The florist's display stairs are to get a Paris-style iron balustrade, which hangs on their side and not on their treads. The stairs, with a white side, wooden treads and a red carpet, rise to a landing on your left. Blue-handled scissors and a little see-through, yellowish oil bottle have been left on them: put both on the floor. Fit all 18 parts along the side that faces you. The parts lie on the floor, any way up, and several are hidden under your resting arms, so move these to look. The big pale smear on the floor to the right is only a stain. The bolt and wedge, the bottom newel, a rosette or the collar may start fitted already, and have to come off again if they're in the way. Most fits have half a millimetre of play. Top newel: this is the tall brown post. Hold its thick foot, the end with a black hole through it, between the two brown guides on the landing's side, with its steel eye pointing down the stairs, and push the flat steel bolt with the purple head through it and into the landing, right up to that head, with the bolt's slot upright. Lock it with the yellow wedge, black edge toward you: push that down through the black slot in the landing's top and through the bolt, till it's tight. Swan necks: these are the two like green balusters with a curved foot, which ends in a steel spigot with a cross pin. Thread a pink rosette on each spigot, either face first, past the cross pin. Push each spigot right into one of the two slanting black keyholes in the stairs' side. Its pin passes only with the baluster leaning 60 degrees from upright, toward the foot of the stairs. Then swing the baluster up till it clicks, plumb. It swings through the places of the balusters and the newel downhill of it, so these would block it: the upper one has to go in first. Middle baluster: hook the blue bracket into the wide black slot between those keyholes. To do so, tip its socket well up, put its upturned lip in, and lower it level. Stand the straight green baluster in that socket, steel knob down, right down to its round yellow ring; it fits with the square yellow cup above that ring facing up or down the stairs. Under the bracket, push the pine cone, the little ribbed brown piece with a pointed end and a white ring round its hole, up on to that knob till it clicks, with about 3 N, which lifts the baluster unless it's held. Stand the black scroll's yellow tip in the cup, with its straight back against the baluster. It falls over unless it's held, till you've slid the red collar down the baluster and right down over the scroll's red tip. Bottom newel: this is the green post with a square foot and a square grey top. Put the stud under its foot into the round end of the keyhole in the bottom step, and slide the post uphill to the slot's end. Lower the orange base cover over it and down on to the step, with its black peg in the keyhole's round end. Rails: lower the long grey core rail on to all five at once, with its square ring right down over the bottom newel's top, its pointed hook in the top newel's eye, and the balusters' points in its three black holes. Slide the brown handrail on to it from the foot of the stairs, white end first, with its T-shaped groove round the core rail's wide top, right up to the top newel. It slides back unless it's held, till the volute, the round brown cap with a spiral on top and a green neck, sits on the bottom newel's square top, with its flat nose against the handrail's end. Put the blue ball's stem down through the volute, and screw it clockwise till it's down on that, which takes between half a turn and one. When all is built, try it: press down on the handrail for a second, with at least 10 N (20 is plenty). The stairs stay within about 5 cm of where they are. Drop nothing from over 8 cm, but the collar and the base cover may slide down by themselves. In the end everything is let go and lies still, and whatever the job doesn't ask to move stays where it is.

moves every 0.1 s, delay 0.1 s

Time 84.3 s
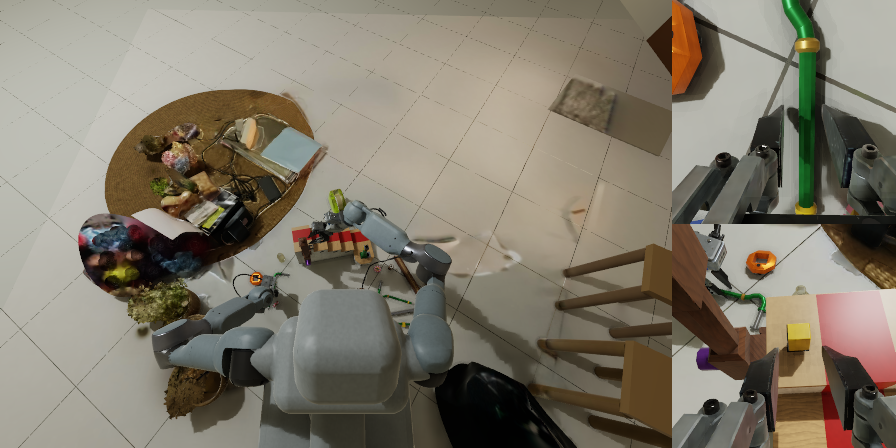C566 R469800359431571487481499598030e586729310 L419863315495596529598510485025e378728246

L501500500501500500475
L500501499500500500486
L500501498499500500491
L500501498499500500491
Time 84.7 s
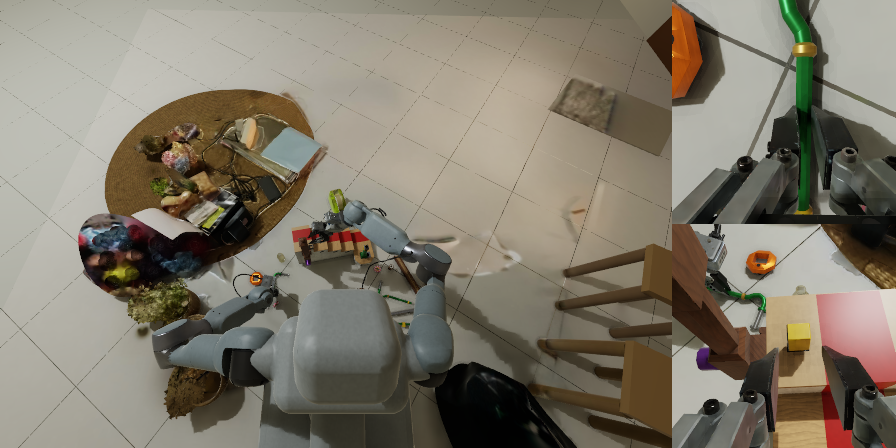C566 R469800359431571487481499598030e587729309 L420862315495595529598510485010e378727246

L500501499500500500491
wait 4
R514498489494511507506 L503481499501504501491
R527496477489522514506 L505462499503508502491
R538500471487526515500 L514462504509520505491
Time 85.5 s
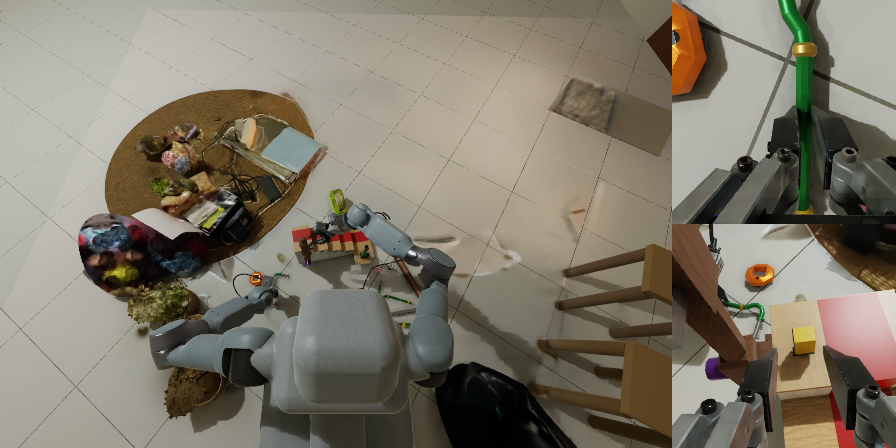C566 R475800356423563494497506600035e595733299 L419855315494595531597512480010e376724246

R530494467487525516500 L524473503512531507491
R529493468487525515500 L529481496511533507491
R530496468486525513500 L524480500512533507491
R527498466486526511500 L523479502513533507491
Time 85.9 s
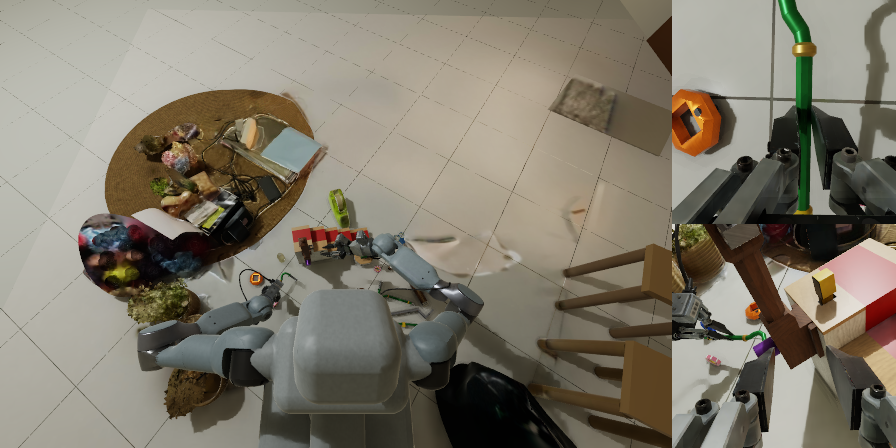C566 R488798344413546515531529591035e614740270 L429846317504587549575530441010e372716246

R525501464485527508500 L522480501513532508491
R520506459484526504500 L523481500512532507491
R517509457483526501500 L522480500512533507491
R511512455482525498500e501499441 L520480502513532508491
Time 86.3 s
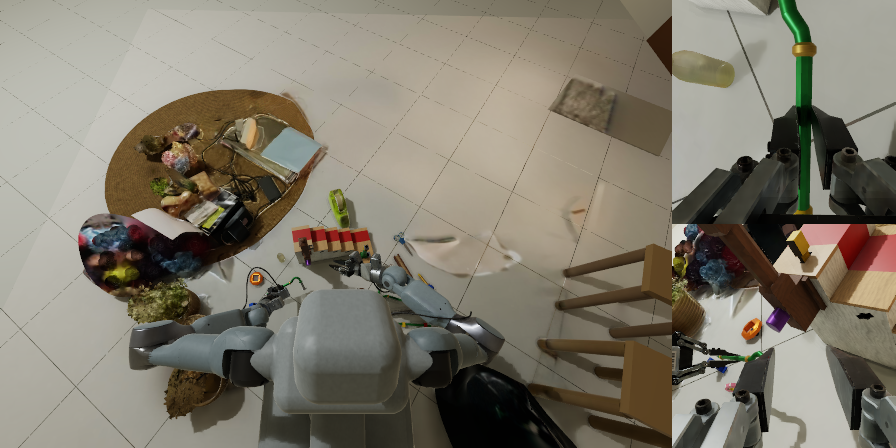C566 R498802330421548539561550561035e621740243 L439837317522578559535551421010e370710247

R508514455481524496500e493503445 L521480502513532508491
R505513456480524496500 L523480502513532508491
R506514456480524495500 L522481503513532508491
R504511463484521495500 L525482503514532508491
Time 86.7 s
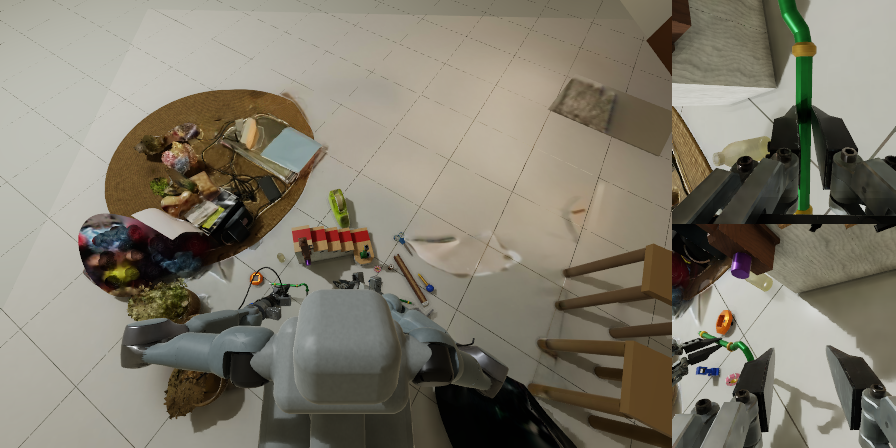C566 R502811315440565547579556524035e619741225 L449830317540571559494566425010e368706248

R502509470487517497500 L524483504515532508491e499497499
R500503485493509499500 L527485503515531508491e500500500
R499499496498502500500 L527485506516530508491
R500498502 L533485505517531507491
